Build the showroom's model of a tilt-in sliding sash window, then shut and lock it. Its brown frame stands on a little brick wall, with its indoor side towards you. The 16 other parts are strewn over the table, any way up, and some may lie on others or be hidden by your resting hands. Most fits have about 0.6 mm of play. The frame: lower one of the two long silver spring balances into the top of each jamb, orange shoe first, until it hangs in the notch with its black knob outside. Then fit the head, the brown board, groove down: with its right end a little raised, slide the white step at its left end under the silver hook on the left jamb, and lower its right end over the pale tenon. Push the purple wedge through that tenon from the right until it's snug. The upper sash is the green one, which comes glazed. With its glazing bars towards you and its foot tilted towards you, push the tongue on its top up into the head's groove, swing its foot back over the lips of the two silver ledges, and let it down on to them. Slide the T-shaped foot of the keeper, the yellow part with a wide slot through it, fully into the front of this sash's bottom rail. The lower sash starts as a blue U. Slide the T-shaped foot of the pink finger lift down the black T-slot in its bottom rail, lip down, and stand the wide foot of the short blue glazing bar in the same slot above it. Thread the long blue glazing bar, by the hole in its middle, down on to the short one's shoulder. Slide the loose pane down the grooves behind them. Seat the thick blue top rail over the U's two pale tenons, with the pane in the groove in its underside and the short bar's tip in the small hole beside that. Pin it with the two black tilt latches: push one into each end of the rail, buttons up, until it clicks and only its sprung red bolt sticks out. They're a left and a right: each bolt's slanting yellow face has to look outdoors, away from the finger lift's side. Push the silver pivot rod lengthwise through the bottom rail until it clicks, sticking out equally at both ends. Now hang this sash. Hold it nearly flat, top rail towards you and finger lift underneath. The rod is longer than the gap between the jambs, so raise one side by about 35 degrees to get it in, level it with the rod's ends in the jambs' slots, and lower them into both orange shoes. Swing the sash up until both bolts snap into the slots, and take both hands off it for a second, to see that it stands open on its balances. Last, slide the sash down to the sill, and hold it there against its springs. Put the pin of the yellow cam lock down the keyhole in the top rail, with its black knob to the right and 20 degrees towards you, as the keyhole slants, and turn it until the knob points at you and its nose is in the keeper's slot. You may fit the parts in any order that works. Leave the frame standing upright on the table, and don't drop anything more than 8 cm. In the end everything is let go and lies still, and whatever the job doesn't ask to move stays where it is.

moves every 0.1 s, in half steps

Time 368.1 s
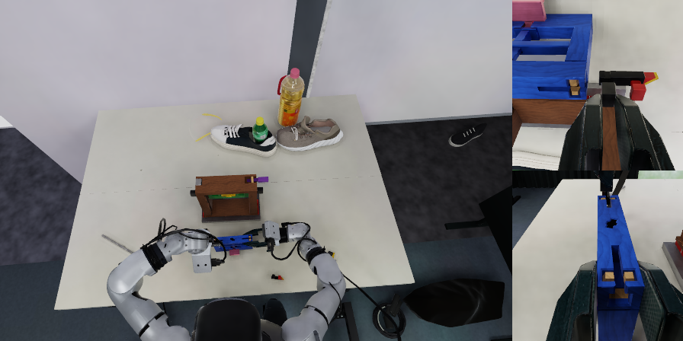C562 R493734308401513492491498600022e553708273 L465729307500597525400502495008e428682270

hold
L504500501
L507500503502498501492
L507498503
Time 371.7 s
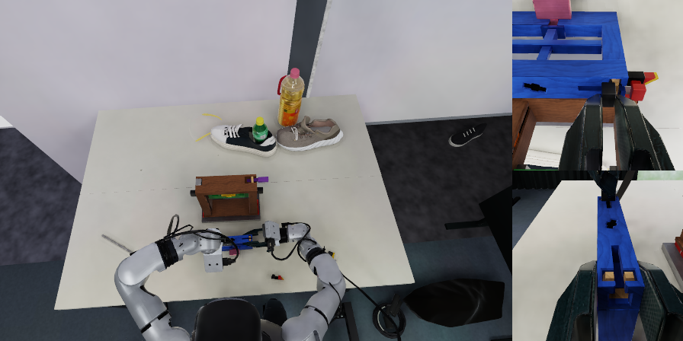C562 R493734308401512492492498600022e553708273 L473729308498596527400500494008e434677274

L514500502
L514502502
L514500502
L513500501e511490504
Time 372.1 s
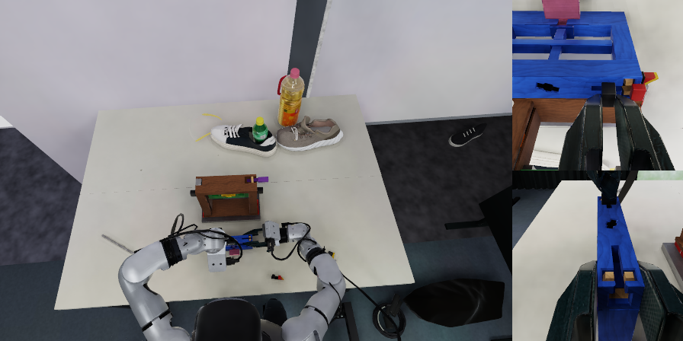C562 R493734308401512492492498600022e553708273 L475729308498596527400499494008e436677275

L515500500498502495492e508488501
L512500498498502495492
L514500497498504495492
L513498499
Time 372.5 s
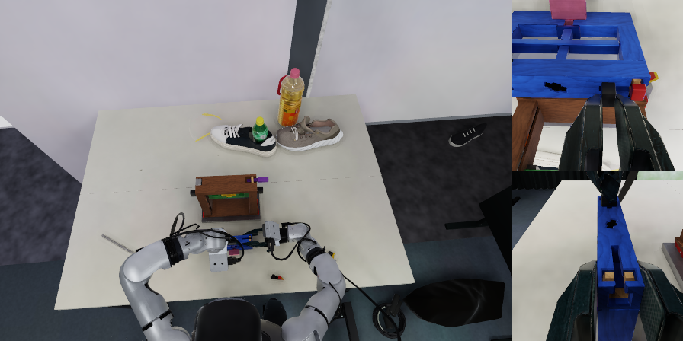C562 R493734308401512492492498600022e553708273 L476729308498596526400500493008e437676276

L512498498
L512498498
L512498498
L511498500
L511498500
L512498498
